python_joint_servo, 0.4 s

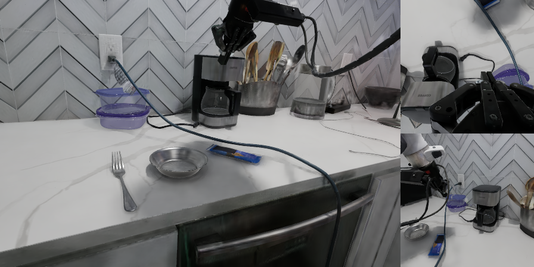R joints -10 -17 -1 -130 8 144 -16, 582 -90 248, 49 0 -87, 0 100 0, 0. Camera 49 325 262, 79 -53 -32, -54 -84 6
arm.servo_j([-0.167, -0.289, -0.011, -2.270, 0.148, 2.508, -0.275])
arm.gripper.move(0.000)

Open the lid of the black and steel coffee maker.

arm.servo_j([-0.145, -0.242, -0.148, -2.184, 0.338, 2.577, -0.556])
